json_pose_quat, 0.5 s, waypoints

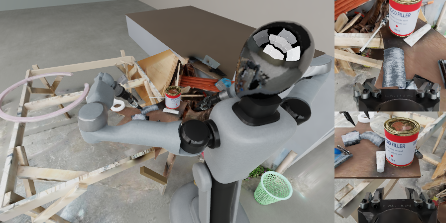R 396 -17 72, 47 54 -70, 75 -66 0, 49. L 517 340 68, 12 -57 -82, -98 -20 0, 86. Camera -288 380 785, 68 -20 -70, -27 -96 0
{"right": {"position": [0.396, -0.017, 0.072], "rotation": [0.162, -0.839, -0.381, -0.354], "gripper": 0.049}, "left": {"position": [0.517, 0.340, 0.068], "rotation": [0.192, 0.740, -0.601, 0.234], "gripper": 0.086}}

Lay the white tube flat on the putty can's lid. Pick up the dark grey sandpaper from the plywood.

{"right": {"position": [0.414, 0.073, 0.061], "rotation": [0.169, -0.829, -0.407, -0.344], "gripper": 0.040}, "left": {"rotation": [0.192, 0.740, -0.600, 0.234], "gripper": 0.085}}
